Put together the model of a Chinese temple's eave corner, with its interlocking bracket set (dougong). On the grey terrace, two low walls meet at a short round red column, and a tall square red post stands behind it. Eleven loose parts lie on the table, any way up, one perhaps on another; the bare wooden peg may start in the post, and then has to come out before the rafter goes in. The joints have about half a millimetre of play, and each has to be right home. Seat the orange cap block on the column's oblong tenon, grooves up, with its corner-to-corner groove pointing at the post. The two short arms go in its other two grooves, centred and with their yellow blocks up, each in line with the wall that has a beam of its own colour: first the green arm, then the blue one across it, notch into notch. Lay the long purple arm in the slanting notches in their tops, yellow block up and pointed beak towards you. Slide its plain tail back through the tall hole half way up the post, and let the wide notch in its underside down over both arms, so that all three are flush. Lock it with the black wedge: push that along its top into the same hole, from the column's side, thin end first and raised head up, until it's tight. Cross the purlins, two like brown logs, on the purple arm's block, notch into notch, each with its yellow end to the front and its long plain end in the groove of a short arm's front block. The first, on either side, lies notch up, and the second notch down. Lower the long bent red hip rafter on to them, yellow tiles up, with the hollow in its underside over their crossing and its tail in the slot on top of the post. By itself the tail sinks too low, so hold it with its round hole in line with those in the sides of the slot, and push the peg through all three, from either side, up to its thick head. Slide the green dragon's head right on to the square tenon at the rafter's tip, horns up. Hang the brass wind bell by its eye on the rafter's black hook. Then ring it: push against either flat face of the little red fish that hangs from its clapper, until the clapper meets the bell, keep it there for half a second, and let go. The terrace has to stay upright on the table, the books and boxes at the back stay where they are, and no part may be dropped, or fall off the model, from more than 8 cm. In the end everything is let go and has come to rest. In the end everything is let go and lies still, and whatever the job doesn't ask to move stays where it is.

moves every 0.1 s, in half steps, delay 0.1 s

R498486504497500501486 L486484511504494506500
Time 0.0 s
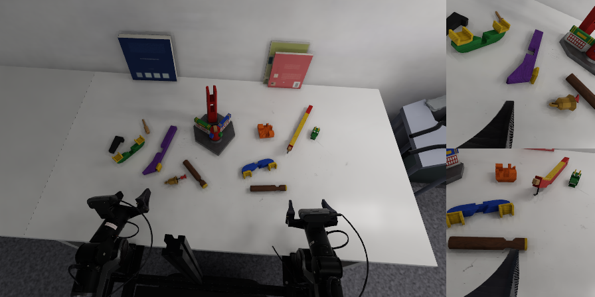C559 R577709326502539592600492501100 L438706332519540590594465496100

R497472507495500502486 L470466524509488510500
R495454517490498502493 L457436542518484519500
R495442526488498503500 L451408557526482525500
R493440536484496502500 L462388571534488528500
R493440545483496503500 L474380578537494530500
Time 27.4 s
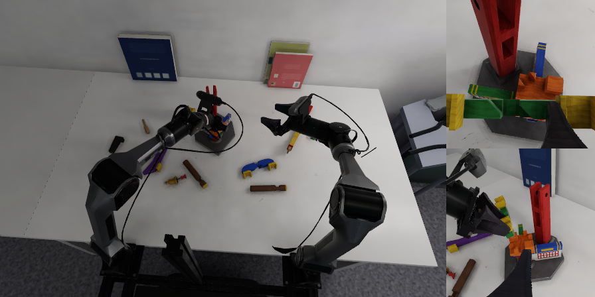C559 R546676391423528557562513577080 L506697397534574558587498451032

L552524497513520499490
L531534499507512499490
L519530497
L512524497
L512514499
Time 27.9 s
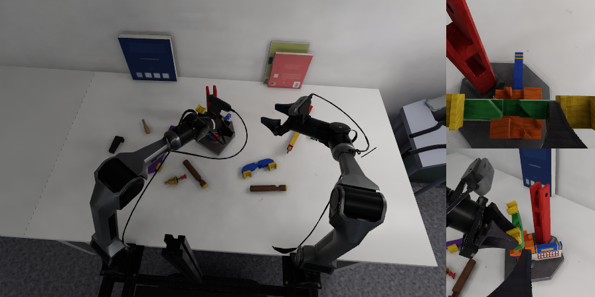C559 R546676391423528557562513577080 L511700397539572558583500444032

L512510499
L512510499
L512510499
L510510498
L505508498
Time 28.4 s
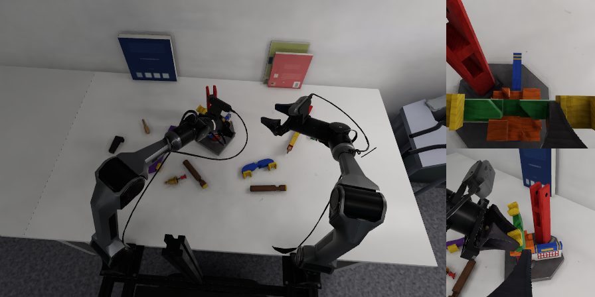C559 R546676391423528557562513577080 L512701397540571558582500443032

L503504499
hold
hold
hold
L500512500
L501524498
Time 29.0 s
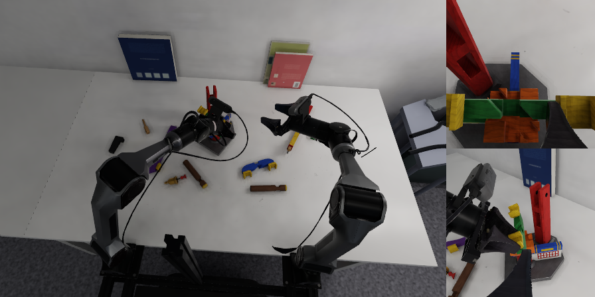C559 R546676391423528557562513577080 L512702397540571558582500443032

L501528498497498501490
L499524497
L493518495497498503490
L491516491
L487518490494498504490
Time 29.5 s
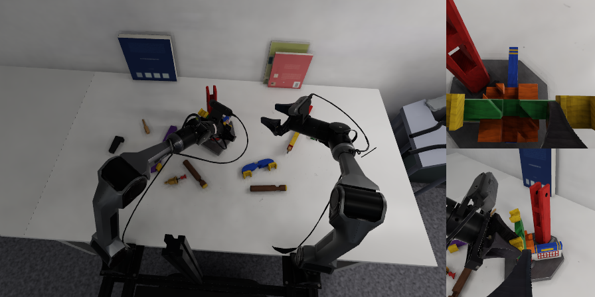C559 R546676391423528557562513577080 L513705396541571558582500443032

L484520486494498504490
L486520487492498503490
L485520489494498504490
L488520493490496507490
L490518493486496507490
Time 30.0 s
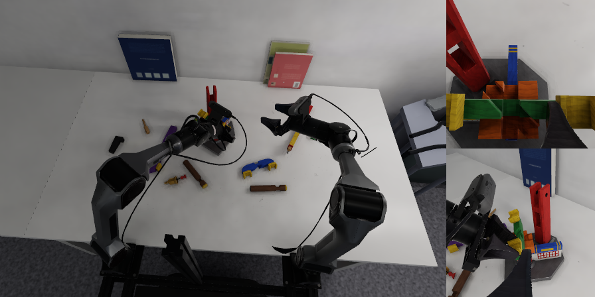C559 R546676391423528557562513577080 L512706395541571558581501442032

L491516496483496510490
L491516496482496512490
L491516496482496512490
L492516499483496510490
L492514499483498510490
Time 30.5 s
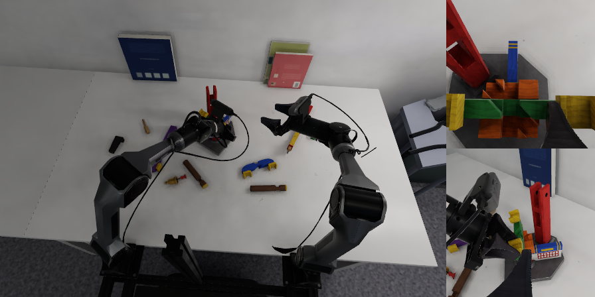C559 R546676391423528557562513577080 L512706396537576554582501442032

L492512499483498510490
L494512499483498510490
L494510499484496511490
L493510501484496511490
L495508502485498509490
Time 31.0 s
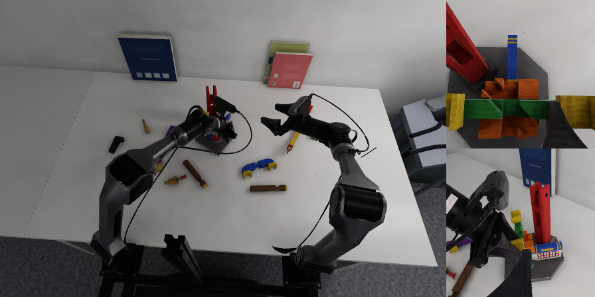C559 R546676391423528557562513577080 L513706396533581548582500442032

L495506502487498510490
L495504502488498508490
L494502504489498506490
L496498505490498507490
L496500505493498506490
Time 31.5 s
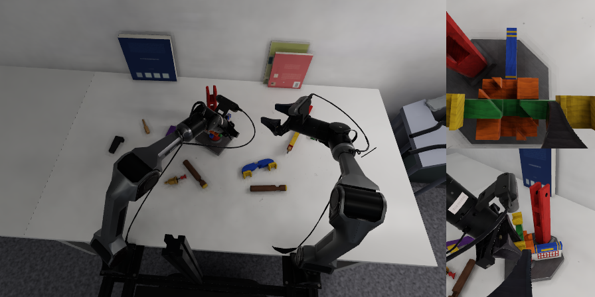C559 R546676391423528557562513577080 L514708397529586541582500442032

L494506504
L492506503
L492506503
L492504503
L494502504
L494502504
L492502503
L492502503
L494502504
L494502504
L495502502
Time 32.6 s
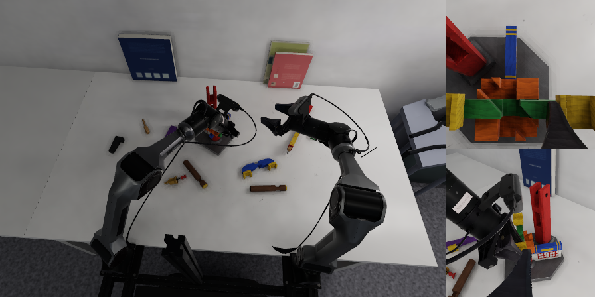C559 R546676391423528557562513577080 L514708397528587541582500443032

L495502502
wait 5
L503494499501500498490
L504486500
L501488503
L496490505
L498494504
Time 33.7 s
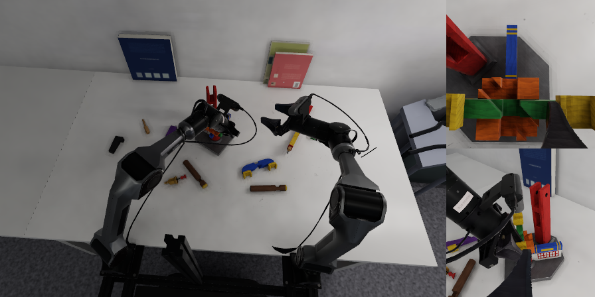C559 R546676391423528557562513577080 L513708397528587540582500443032

L499498502
L503500499
L503502497501500498490
L504500495
L506498496
L503498497
L503498497
L503498497
L506498496
L506498496
L503500497
hold
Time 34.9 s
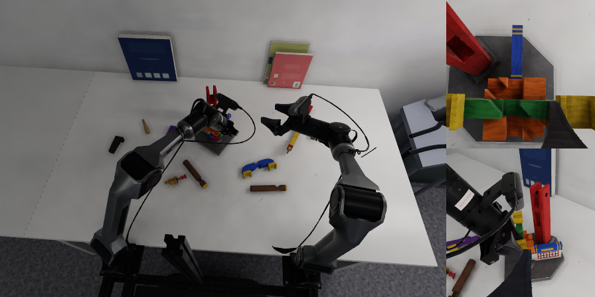C559 R546676391423528557562513577080 L512708398527587541582500443032

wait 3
L502492501
L504484500503500497490
L507484499
L511486496502502496490
L509490495
L509496495501502498490
L507498494
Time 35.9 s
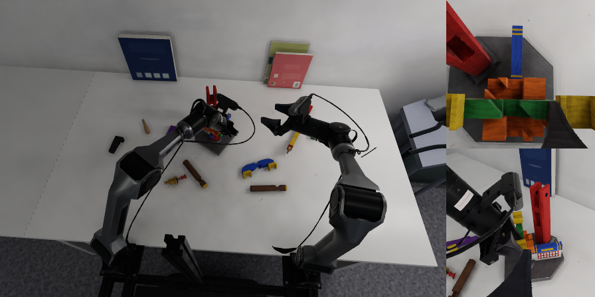C559 R546676391423528557562513577080 L512708398528587541582500443032

L508500492498500499490
L507498494
L507498494
L507498494
L507498494
L507498494
L507498494
L506498496
L505498498
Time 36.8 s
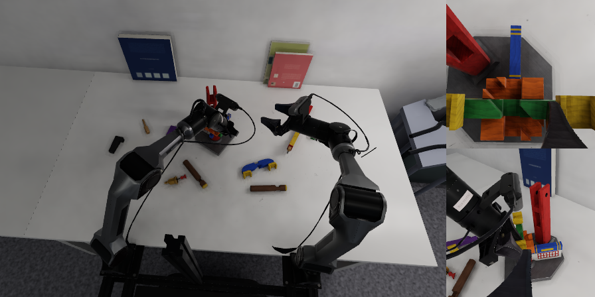C559 R546676391423528557562513577080 L513708397528587541582500443032

hold
hold
hold
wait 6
L500500500500500500521
L500500500500502500521
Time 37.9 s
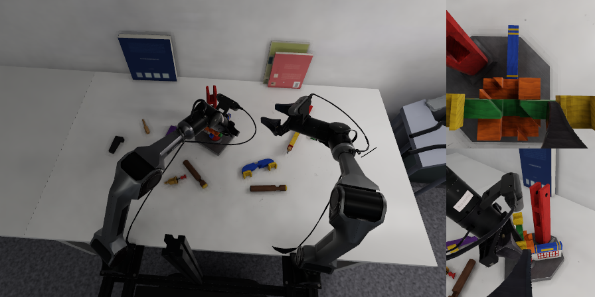C559 R546676391423528557562513577080 L513708397528587540582500443034

L500500500500502500517
hold
hold
hold
hold
R494528489485500494478 L492482494
